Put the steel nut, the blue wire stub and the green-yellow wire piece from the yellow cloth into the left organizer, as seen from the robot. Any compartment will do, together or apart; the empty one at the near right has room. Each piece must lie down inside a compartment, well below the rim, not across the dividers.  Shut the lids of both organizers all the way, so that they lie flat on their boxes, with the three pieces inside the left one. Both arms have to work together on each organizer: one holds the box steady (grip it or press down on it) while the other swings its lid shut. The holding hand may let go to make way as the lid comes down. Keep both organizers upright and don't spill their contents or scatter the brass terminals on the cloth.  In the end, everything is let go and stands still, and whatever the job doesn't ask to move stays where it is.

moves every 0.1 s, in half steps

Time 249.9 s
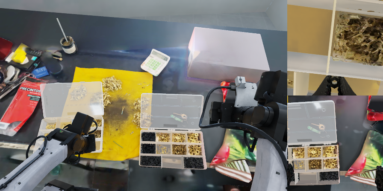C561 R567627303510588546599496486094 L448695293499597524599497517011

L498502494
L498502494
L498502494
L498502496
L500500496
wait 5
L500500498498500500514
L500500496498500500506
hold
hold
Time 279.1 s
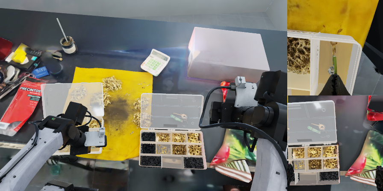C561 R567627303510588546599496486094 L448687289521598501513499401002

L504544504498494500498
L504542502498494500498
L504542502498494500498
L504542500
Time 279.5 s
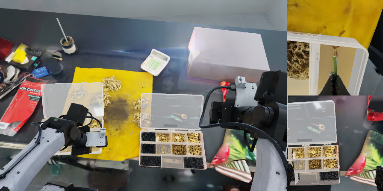C561 R567627303510588546599496486094 L448690290521598502513499401002

L504536500
L504530498
L504526498
L504524496
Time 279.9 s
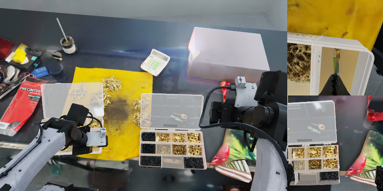C561 R567627303510588546599496486094 L448691290521598503514500401002

L504524494
L504524492
L502520494
L502512498
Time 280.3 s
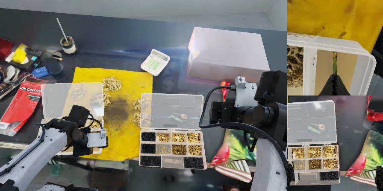C561 R567627303510588546599496486094 L448694289520598501516498401002

L502504502
hold
hold
hold
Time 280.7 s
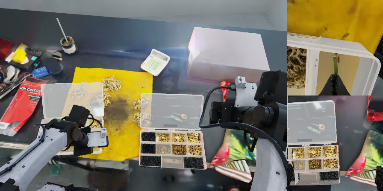C561 R567627303510588546599496486094 L448694290521598502516498401002

hold
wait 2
R472512497502488502460 L500500498498502500514
R444524493502476502460 L500500498500502500507
R432528491504472502465
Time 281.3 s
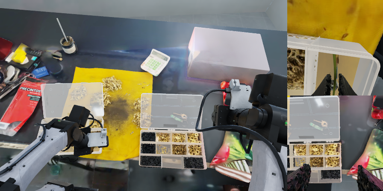C561 R563630301507590544600497491052 L448694290520598501516498401010

R422522492508466504486 L500490498
R420520498512466503493 L500480500
R424522500512466503500 L500474500
R420524500512464503500 L498458502
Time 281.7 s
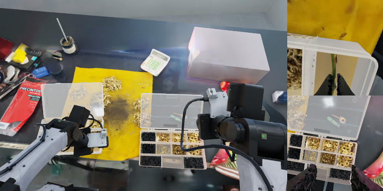C561 R550635299498589546600498508041 L448694289520598500516497401009

R420522502512464505500 L498444504
R424520502510466506500 L498436508
R422522502510466506500 L496430506
R420524502512466505500 L494428500
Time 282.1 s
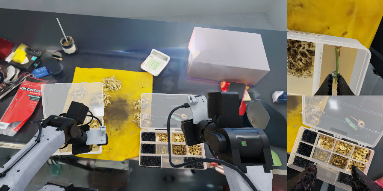C561 R538640297488588546596499526041 L448688291520598501516498401008

R422522500512468505500 L494428498
R420520500512468507500 L486432511
R418520502512468509500 L477436523500502502500
R422520502510470510500 L473444529
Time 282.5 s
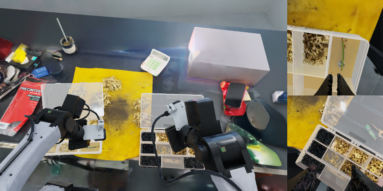C561 R525645296479587545590499544041 L447679294520598504516500401008

R420522500510470510500 L466458538500504504500
R416520500510470510500 L462468542498506506500
R420520500510472510500 L460472544500506506500
R418520500511470512500 L460470552502508506500
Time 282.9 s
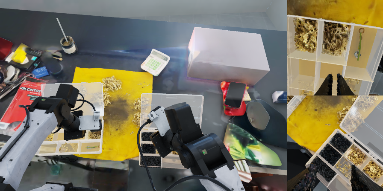C561 R513650294470586542581499559041 L443676301518598504516501401008

R414524502509470512500 L458470554502508506500
R416524502506470510500 L460470550502506506500
R412528502506468510500 L458472552502506506500
R410530500508466510500 L456470552502506506500
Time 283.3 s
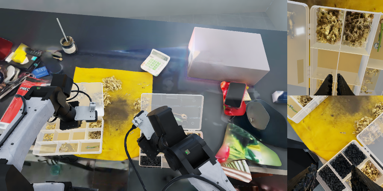C561 R502655293462584538571500571041 L438673311516599506514504401008

R416528498508468510500 L458472550500506506500
R412526498508464510500 L458472550500506506500
R410526498508462510500 L458472550500506506500
R412526498508464510500 L458474546500506506500
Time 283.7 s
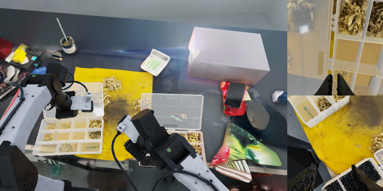C561 R489660291454583532558500581041 L433670320514599508512506401008

R410530494508462510500 L456474548500506506500
R408530492508462510500 L454474548500506506500
R412526492508462510500 L456474546500506506500
R410528492508460510500 L454474546500504506500
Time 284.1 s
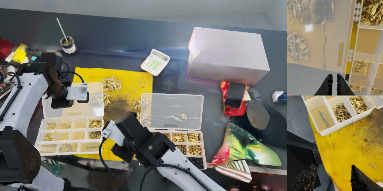C561 R477666289448582525544500590041 L427668330512599510510509401008

R408526492508460510500 L454474546498504506500
R412522492509462512500 L456476544498504506500
R410518494509460514500 L456478544498504506500
R412508498511460516500 L456478538498506506500
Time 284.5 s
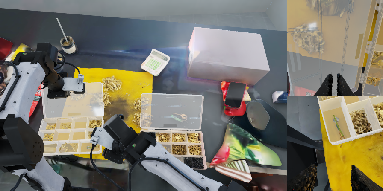C561 R467674287445582516528500596041 L423665339509599512508511401008

R414504500511462516500 L458478538498504506500
R432498499509470516500 L465484524496504504500
R446502499509472514500 L469486515496502504500
R456502500507474514500 L471488511494502504500
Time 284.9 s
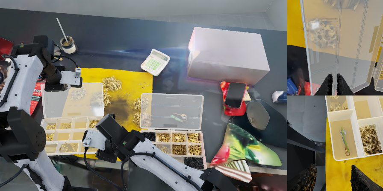C561 R460677287441580510516499599041 L419663345508599513507513401008

R460506500507476512500 L469486513
R462506500505478512500 L471488513
R464502500505480512500 L472492507496502502500
R466502500505480512500 L474492505
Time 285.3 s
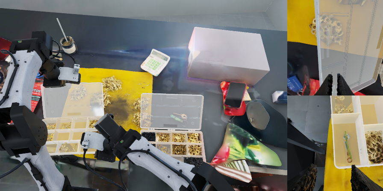C561 R458680286439579506509499600041 L417662349507599513506513401008

R468502499502482510500 L474492505
R468502499502482510500 L474490507
R472500501502484510500 L476494503
R474494501502486510500 L480496497
